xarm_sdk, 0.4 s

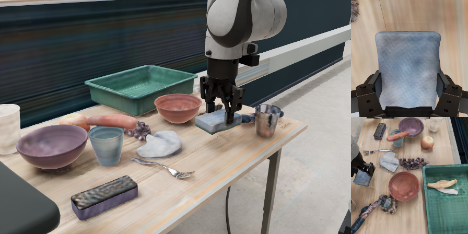R 407 -73 85, 1 0 -100, -96 27 -1, 58. Camera 23 597 409, 57 -72 -40, -79 -62 0
arm.set_servo_cartesian([406.6, -72.6, 85.0, -179.3, 0.2, -105.9])
arm.set_gripper_position(581)

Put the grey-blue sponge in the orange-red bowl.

arm.set_servo_cartesian([453.1, -87.7, 115.7, -179.8, 0.0, -126.5])
arm.set_gripper_position(180)
